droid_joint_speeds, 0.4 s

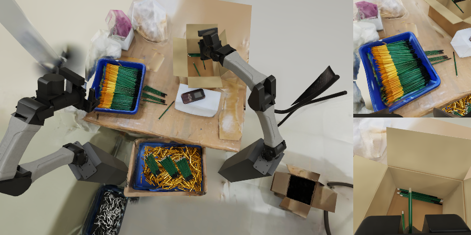R joints -18 139 130 -32 14 13, 540 -161 134, 75 20 -63, 24 -97 -2, 4. L joints 25 55 70 -56 4 3, 212 354 265, 63 -40 -66, -54 -84 0, 73. Camera -164 3 1000, 36 -1 -93, -2 -100 1

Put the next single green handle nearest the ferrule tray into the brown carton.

[0.00, 0.00, -0.01, 0.01, -0.01, 0.00, 1.00, 0.00, 0.00, 0.00, 0.00, 0.00, 0.00, 0.00]
